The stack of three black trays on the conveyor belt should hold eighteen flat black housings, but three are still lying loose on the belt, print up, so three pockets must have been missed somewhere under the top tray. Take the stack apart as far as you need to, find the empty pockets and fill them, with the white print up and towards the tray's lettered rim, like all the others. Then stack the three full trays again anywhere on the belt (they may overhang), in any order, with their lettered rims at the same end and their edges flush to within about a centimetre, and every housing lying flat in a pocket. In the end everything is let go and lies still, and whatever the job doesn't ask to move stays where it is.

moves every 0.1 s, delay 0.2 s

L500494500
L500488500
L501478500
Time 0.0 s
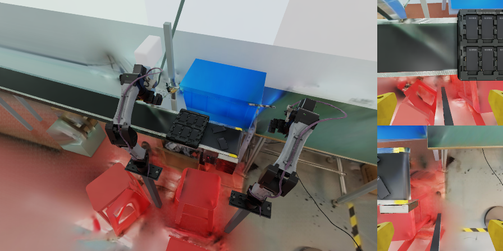C551 R615683382515589543595499469094 L448687440516591537595496469094

L502472498499502500500
L509483497496509501500
L516498496493515503500
L530522495489527505494
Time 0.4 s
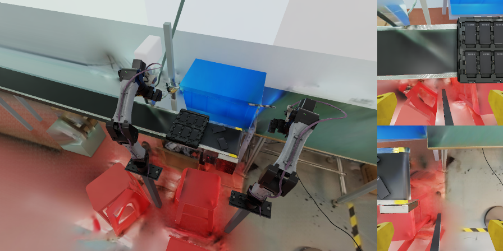C551 R615683382515589543595499469094 L449679443517590540595497468094

L541534498488536506494
L549545500488544508488
L553554502488548509491
L555561505490551511487
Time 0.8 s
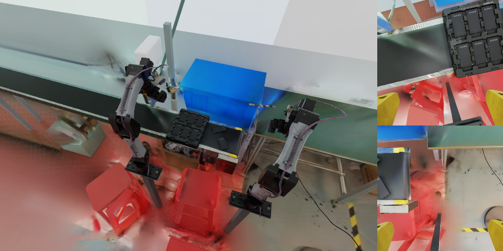C551 R615683382515589543595499469094 L458685443519594527584499445087

L555564508493552511491
L554566509496552511486
L552567510498552512491
L549566511500551513487
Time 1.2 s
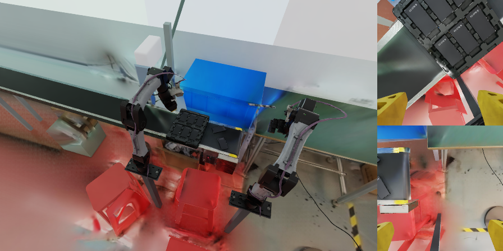C551 R615683382515589543595499469094 L475704443515599505546497411070

L547565511502550513491
L539560510503543512493
L532554510505537509500
L520543510505526506500
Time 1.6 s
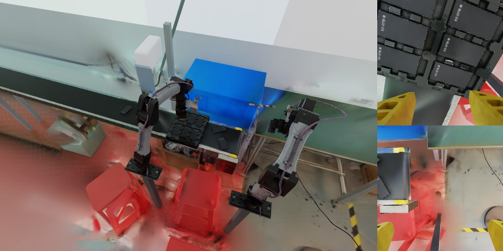C551 R615683382515589543595499469094 L492727446502600497496497400054

L511538508503518504500
L502532503501510503500
L498527500499506503500
L497518498498503502500
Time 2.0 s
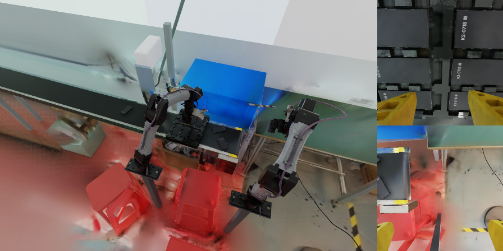C551 R615683382515589543595499469094 L500740449497600503470502405053

L498511498498502502500
L497508496497502502500
L495508494496501503500
L494508493496501503500
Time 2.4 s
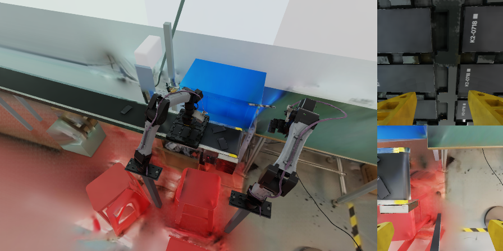C551 R615683382515589543595499469094 L500744451498600505467504406053

L495508493496501503500
L495508492496501503500
L494508492496501503500
L494508492496501503500
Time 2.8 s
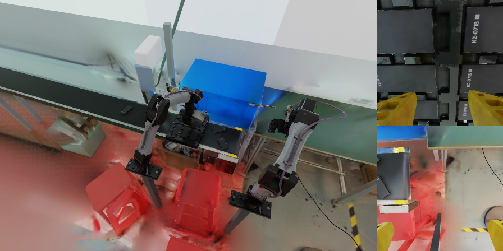C551 R615683382515589543595499469094 L501744451498600506467505406053

L494507492496501504500
L494506493496501503500
L494506493496501503500
L494506493496501503500
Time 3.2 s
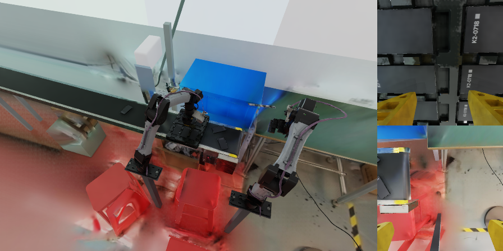C551 R615683382515589543595499469094 L500745451498600505467504406053

L495506492496501503500
L495506492496500503500
L494506493496500503500
L494506493496500503500
L494506493496500503500
L495506492496501503500
L495506492496500503500
L495506493496500503500
L494506493496500503500
L494506493496500503500
L494506493496500503500
L495506493496500503500
L495513493496500503500
L496520494496500503500
L496522495496500502500
L499520497
L500513499
L501507499
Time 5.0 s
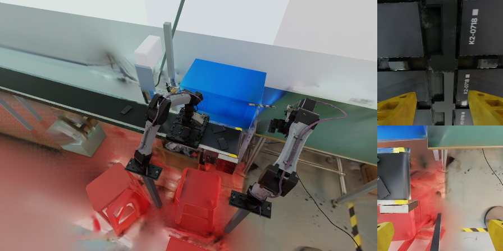C551 R615683382515589543595499469094 L499749449495600503466501406053

L500504499
L500504498
L499503497
L499503497
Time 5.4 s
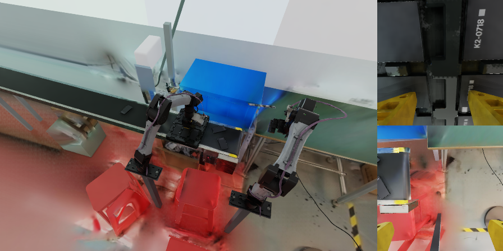C551 R615683382515589543595499469094 L499751450496600503466502406053

L499504497
L499503497
L499503497
L499503497
L499503497
L499503497
L499503497
L499503497
L499502497
L499501497
L499501498
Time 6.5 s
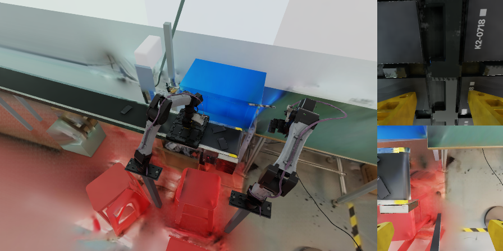C551 R615683382515589543595499469094 L499751450496600503466501406053

L499500498
L499500498
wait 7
L499500499500500500460
L499500499500500500460
L499500498500500501467
L499500499500500501478
